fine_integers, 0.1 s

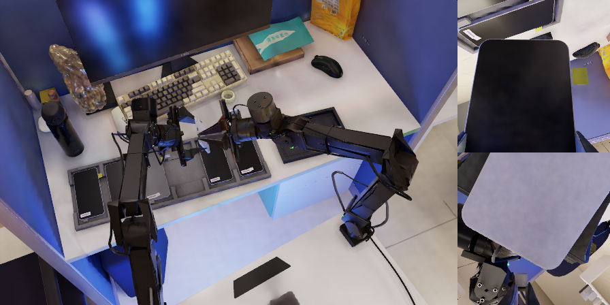R 350 -5 270, 50 81 -30, -64 11 -76, 7. L 405 -24 183, -6 -83 -55, 90 -28 32, 76. Camera -226 225 1209, 45 -24 -86, -48 -88 -1
34965,-491,26952,-15514,10508,643,707,40481,-2358,18269,19148,11693,-7040,7592

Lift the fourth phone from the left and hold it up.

35165,-476,26645,-15369,10429,1019,0,40459,-2369,18229,19149,11693,-7048,6180
